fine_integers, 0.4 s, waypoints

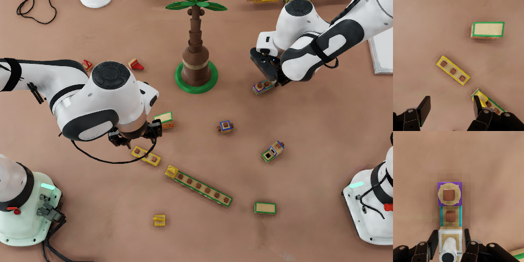R 406 -262 25, 0 0 -100, 85 52 0, 42. L 111 169 164, 0 -1 -100, 22 -97 1, 65. Camera -236 -6 1048, 40 2 -92, 0 -100 -2
40565,-26189,2498,-15338,-27350,-16,4220,11085,16937,16437,31149,3532,-64,6482

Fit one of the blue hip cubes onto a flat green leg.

40463,-26419,4400,-15410,-27330,22,4195,11088,16944,16435,31133,3536,-88,6457
